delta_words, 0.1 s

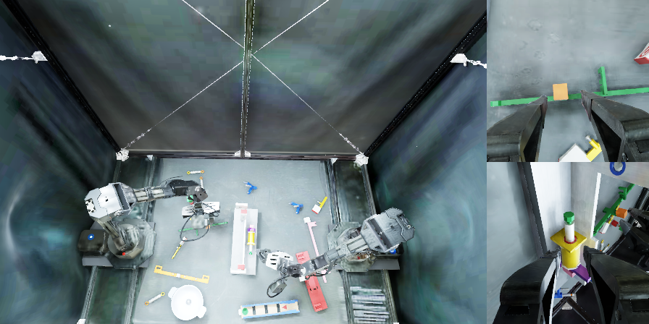R 96 1158 181, -66 66 35, -71 -70 -2, 21. L -128 1184 297, 14 88 -45, -99 9 -13, 32. Camera 1244, 2 89 45, 100 -2 0

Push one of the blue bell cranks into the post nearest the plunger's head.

R tipaway 0 L right 4 down 3 near 1 tipnear 12 tipright 2
